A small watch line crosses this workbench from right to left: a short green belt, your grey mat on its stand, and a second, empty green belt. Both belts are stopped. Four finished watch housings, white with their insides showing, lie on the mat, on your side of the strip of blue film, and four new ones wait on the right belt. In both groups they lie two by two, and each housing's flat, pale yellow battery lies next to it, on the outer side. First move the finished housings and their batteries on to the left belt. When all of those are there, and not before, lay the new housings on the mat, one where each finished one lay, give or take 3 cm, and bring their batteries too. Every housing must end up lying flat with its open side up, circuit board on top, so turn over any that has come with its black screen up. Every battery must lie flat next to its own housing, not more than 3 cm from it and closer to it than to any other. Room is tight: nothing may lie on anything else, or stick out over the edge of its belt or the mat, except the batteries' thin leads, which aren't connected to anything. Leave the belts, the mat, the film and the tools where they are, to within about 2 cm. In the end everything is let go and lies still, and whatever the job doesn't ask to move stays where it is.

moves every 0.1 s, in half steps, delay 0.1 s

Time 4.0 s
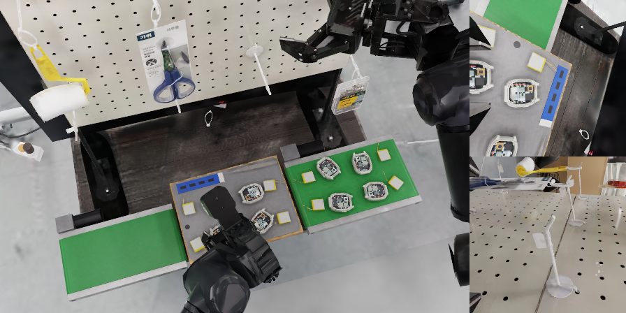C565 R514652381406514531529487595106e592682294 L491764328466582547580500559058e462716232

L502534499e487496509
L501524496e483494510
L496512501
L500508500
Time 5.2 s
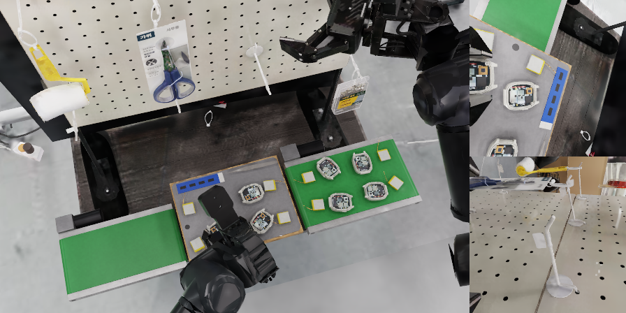C565 R514652381406514531529487595106e592682294 L489762328467582547582500557041e454713234

L377498493501512502490
L366500488500516500490e390472464
L356500488499514502490
L356498490501514502490
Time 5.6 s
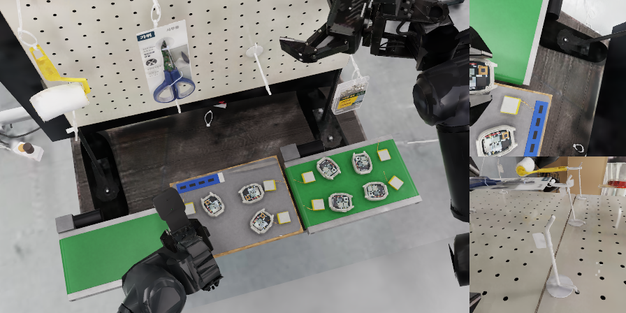C565 R514652381406514531529487595106e592682294 L466761326473582550588499548041e435709228

L356496490501516502490
L354496489499514502490
L356496490499514502490
L356498490499514502490
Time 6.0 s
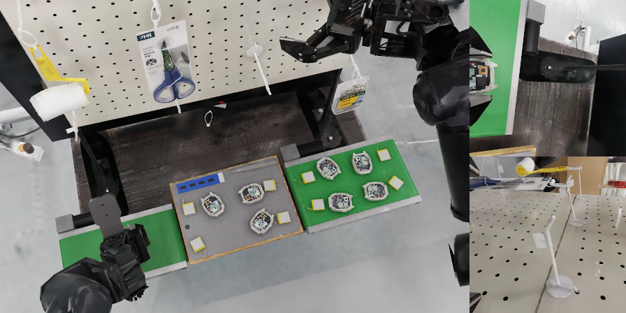C565 R514652381406514531529487595106e592682294 L438761324480582554593499537041e417700221

L372518490499512504490e463466475
L391536491499508504490e481482485
L441558490
L469568492498500501490
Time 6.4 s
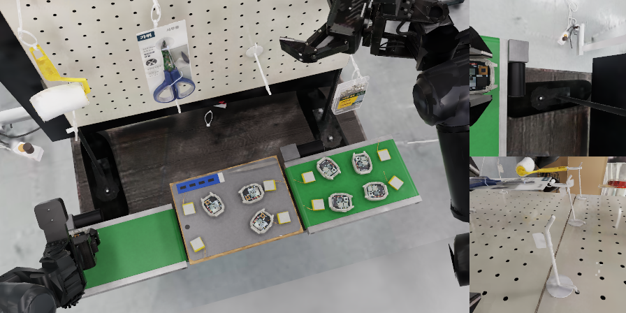C565 R514652381406514531529487595106e592682294 L415766323483581556596500529041e410693217

L497552495
L500532494
L501514498
L502508499
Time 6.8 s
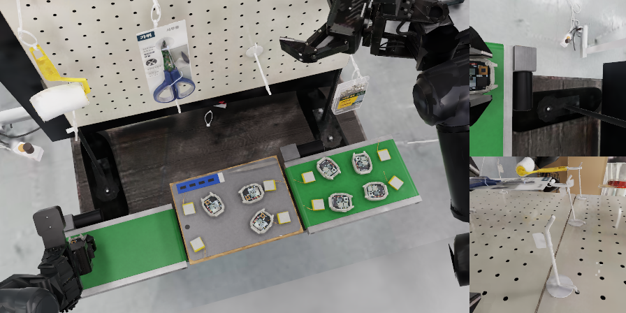C565 R514652381406514531529487595106e592682294 L412774323483582555596500529041e411695217

L502504499
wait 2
L501510498
L501516496
L502526494
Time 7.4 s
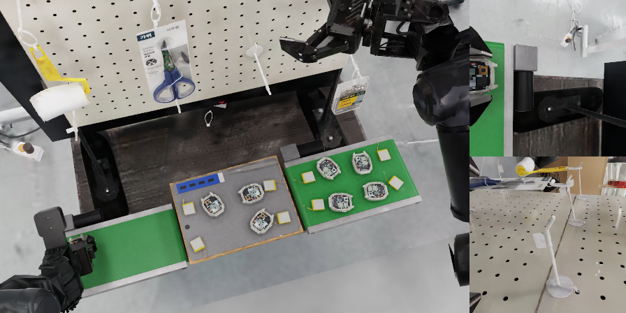C565 R514652381406514531529487595106e592682294 L412775323483582555596500529041e412695218

L503532497
L503532497
L502524499
L501514498
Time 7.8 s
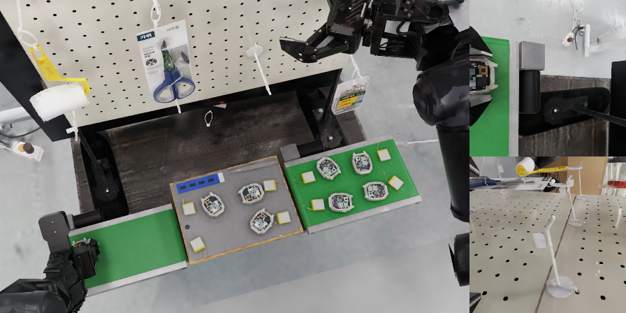C565 R514652381406514531529487595106e592682294 L413781322483582555596500528041e414697218

L501508498
L500504500500502500514
L500502500500502500508
L500490500500500500505
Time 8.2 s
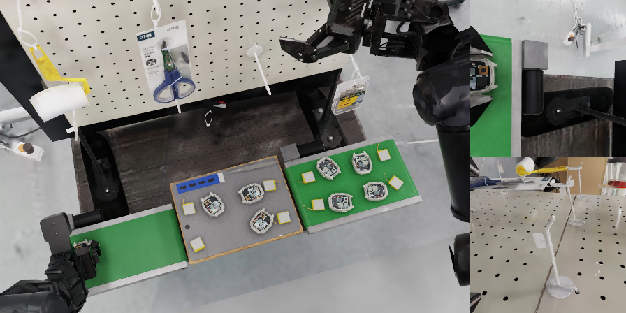C565 R514652381406514531529487595106e592682294 L413782322484582555596500528046e414697218

L498478499
L504446501
L512418501
L548408505499496498491
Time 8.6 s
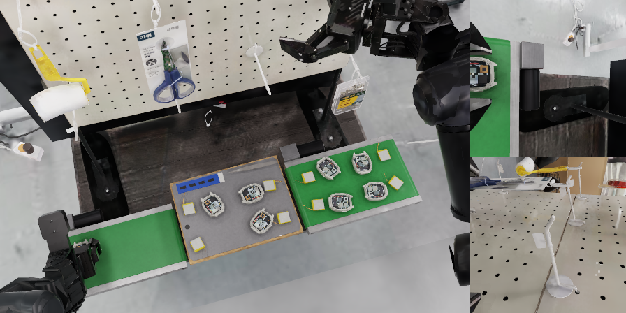C565 R514652381406514531529487595106e592682294 L414775321484582554596500528049e412696218

L581412506497492497491
L618444509495492496494
L636472510493492496500e563554534
L647490507491492494500e579560538
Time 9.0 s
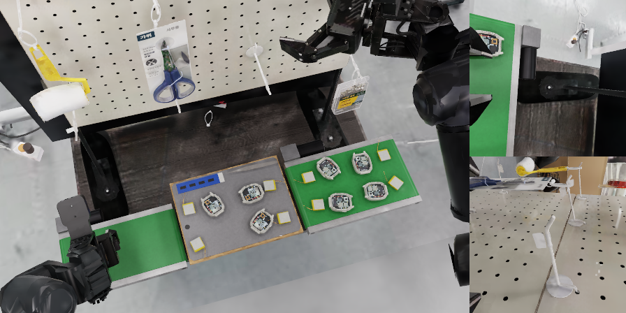C565 R514652381406514531529487595106e592682294 L431761322480585549594501535040e415698220

L648496505492490492500
L644500504492490492500
L646502505491490494500
L624502503491492495500
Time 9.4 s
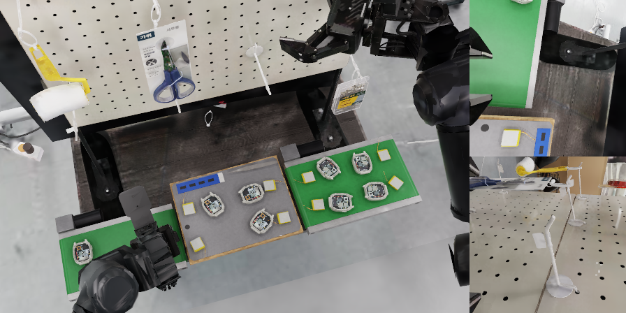C565 R514652381406514531529487595106e592682294 L460761323480588542590500543040e431708227

L607500504493494496500
L561502504497496497500
L531506502
L504514501
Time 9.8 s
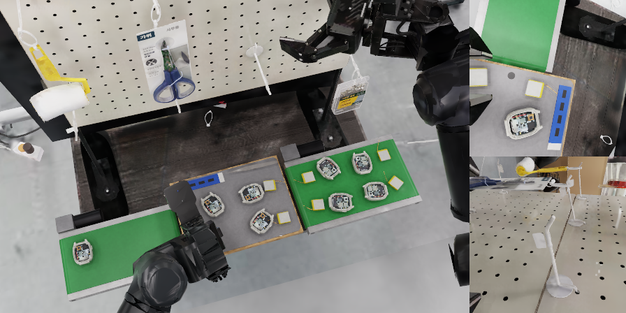C565 R514652381406514531529487595106e592682294 L477761323481590538589500546040e444712233

L502520501
L501514498e490494506
L501506498e490494506
hold
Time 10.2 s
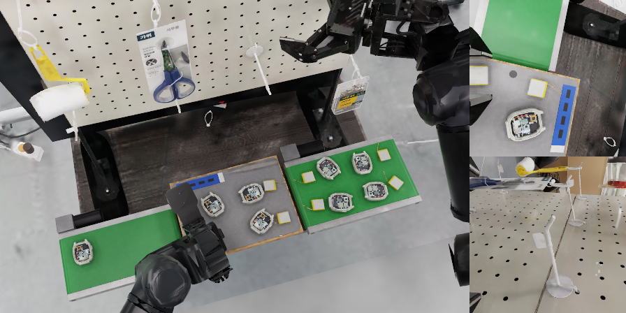C565 R514652381406514531529487595106e592682294 L478764323481591538589500546040e444711233

hold
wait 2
L498506499500498500500
L498512499500496500500
L500510500
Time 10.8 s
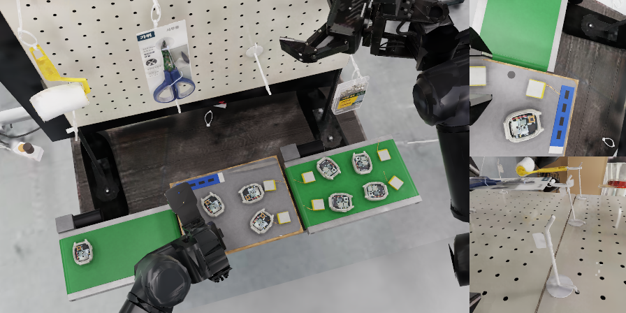C565 R514652381406514531529487595106e592682294 L477764324480590538588500547040e443711233

L502510499
L501512498498498499500e493494504
L501510498e490492506
L498508501
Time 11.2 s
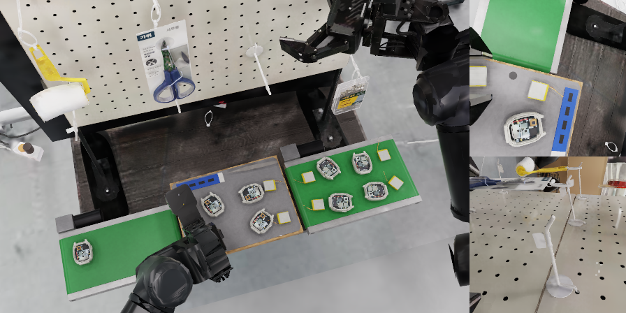C565 R514652381406514531529487595106e592682294 L478767323480591537588500548040e443711233

L499512502
L500516500
L500514500
L502512499
